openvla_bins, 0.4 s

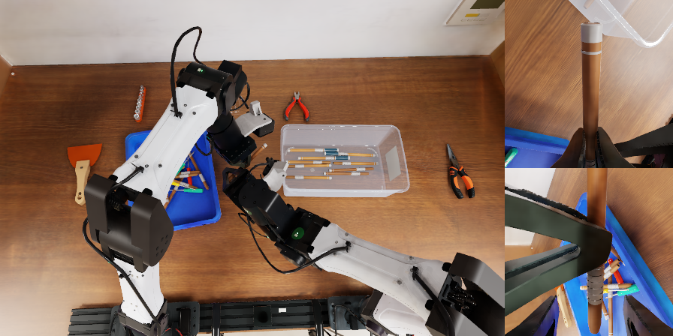R -45 24 680, -52 -45 72, 46 56 68, 43. L -18 -12 684, 32 53 78, 59 53 -60, 7. Camera 794, 1 -37 -93

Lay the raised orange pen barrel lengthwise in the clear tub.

128 129 129 127 128 127 0 128 128 128 128 128 128 0
